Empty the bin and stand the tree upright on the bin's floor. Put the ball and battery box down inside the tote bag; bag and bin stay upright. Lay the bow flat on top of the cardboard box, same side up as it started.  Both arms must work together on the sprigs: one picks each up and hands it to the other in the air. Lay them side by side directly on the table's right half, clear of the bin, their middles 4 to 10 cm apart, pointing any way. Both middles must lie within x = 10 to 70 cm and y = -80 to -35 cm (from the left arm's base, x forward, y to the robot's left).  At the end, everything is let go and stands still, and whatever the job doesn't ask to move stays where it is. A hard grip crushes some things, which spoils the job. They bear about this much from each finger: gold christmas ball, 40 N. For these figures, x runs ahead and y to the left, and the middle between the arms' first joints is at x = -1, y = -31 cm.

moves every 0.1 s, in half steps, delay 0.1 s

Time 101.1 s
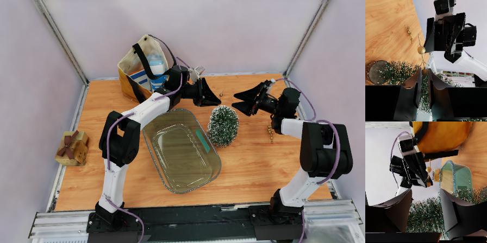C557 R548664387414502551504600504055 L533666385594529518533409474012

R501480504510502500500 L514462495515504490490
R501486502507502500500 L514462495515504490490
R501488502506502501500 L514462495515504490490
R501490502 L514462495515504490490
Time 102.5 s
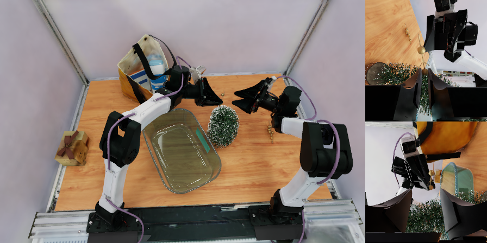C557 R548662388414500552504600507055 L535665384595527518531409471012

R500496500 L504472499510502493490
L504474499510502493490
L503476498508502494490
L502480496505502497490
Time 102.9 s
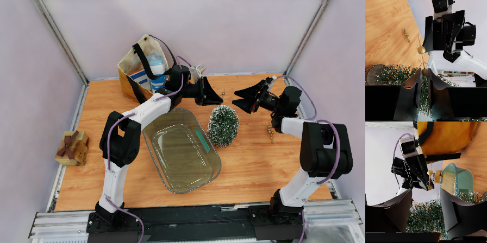C557 R548661388415499552504600508055 L535664385595525518530410469012

L499484496
L499486496
L499486496
L499486496
L499486496
L499486496
L499486496
L501486497
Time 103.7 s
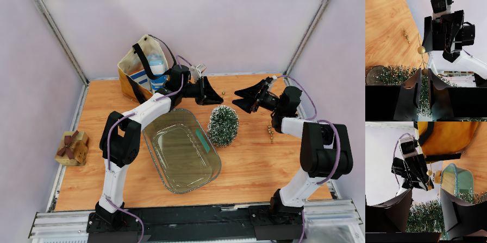C557 R548661388415499552504600508055 L535663385595524518529410468012

L499486498
L499486498
L499486498
R487508509 L499488498
R474516518 L500490500
R462516526 L500492500
R458516531 L500494500
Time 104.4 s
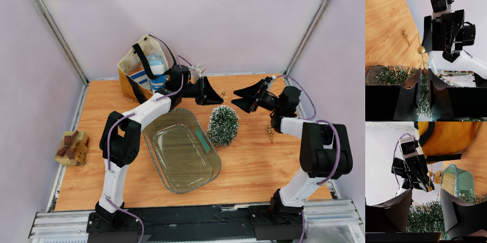C557 R547661388415499552504600509055 L535663385595524518529410468012

R466518535 L500496500
R475518531 L500496500
R480520528
R484522526 L500498500
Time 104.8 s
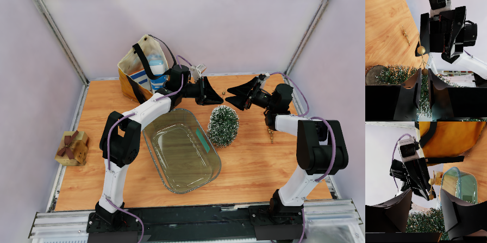C557 R541660391415498552504599510055 L535663385595524518529410468012

R482522524
R481522522 L500500500
R480522523
R485524520493500497500 L500502500498500501490
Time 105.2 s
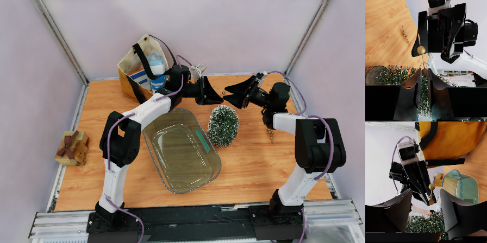C557 R539660393415497552504599511055 L535663385595524518529410467012

R490526517493500497500
R495528513493500497500
R496528512493500497500
R496528512493500497500
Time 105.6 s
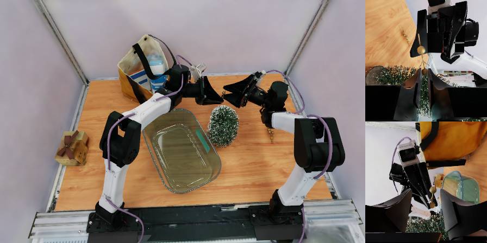C557 R538660394415497552504599511055 L535663385595524518529410467012

R496528512493500497500
R496528512493500497500
R495530511493500497500
R495528511493500497500
R497526509493500497500
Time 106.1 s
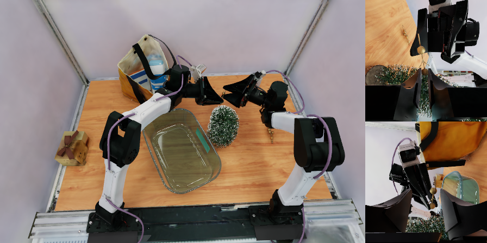C557 R538661394415498553504599510055 L535663384595525518529410468012

R497520507
R497518507
R497518507
R496516505
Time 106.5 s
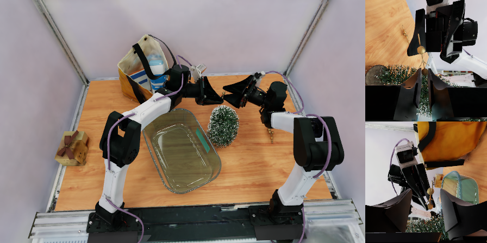C557 R538661394415498553504600509055 L535663385595525518529410468012

R497518507
R497516507
R496516505
R496516505
R496516505
R496516505
R496516505
R496516505
R498512504
R499506503
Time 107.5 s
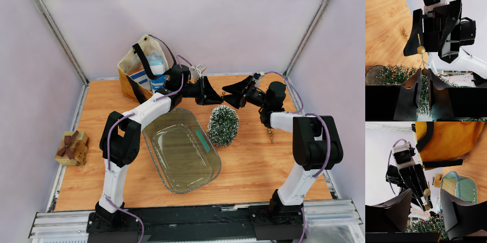C557 R537663395415500553505600508055 L535663385595525518529410468012

hold
R501500502502500499460
R500500500500500500460
R500500500500500500460
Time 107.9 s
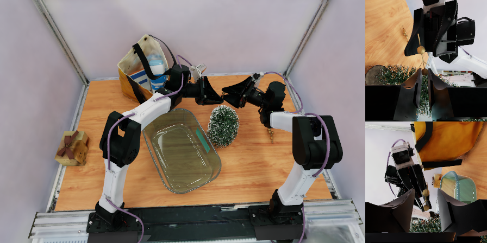C557 R537663395415500553505600508031 L535663385595525518529410468012

R500500500500500500482
R500500500500500500488
R500500500500500500489
R500500500500498500489
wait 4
L500502500500500500519
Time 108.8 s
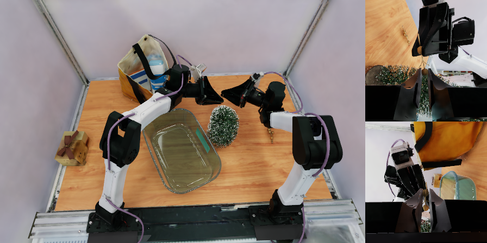C557 R537663395415500553505600508012 L535663385595524518529410468012

L500502500500500500519
L500502500500500500518
hold
hold
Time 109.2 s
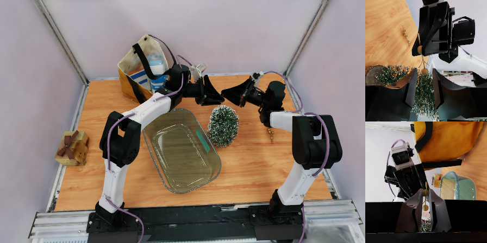C557 R537663396415500552505600508012 L535663385595524518529410468030

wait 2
R515500490 L489498498
R528500481 L478496496
R570510472500508490490 L446484498503492508500
R606522464500516478490 L415474502506484515500
R637536467499526460490 L387458501511474524500
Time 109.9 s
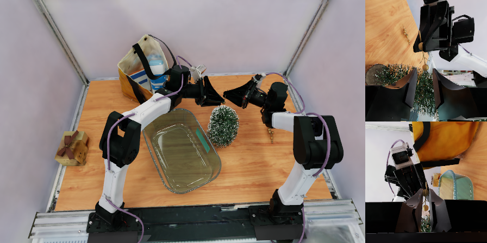C557 R545666394417504555508600505012 L533664383595527517531410470030

R647546475500530442490 L367446510517466529500
R645572475491528429490 L360458508519464535500
R642596478479526420490 L361484502514466542500
R640608475471520414490 L362516497507466546500
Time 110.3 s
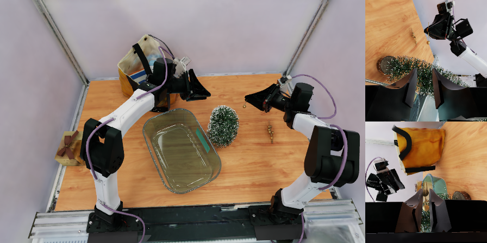C557 R569672394432525568536593502012 L516651384588533534544417465030

R637612467466514410490 L359534492502468549500
R633612461460502409490 L356542484502470549500
R629620459451496410490 L356538479503472551500
R623624453446488413490 L355536475505474550500
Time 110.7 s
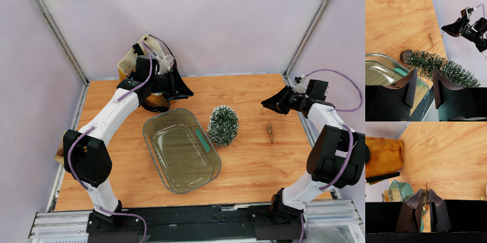C557 R589683394454558567571570489012 L498653383575547546563429470030

R618620446443482416490 L357536471505474550500
R613610445442474418490 L356544469502476549500
R611600449443468420490 L354552471501476548500
R600598452442464426490 L357556474501476548500
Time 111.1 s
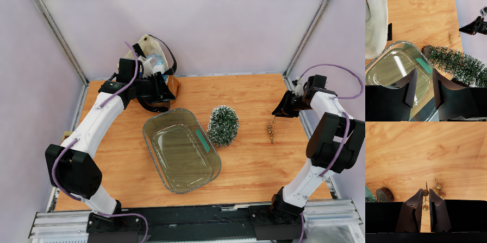C557 R605699391477585547593534485012 L481654380560558556578443475030

R590596451444460432490 L357560474501478548500
R560580457457470451490 L372554475501480545500
R534560465471478469490 L382550476501484540500
R515536473483488482490 L402542480499486534500
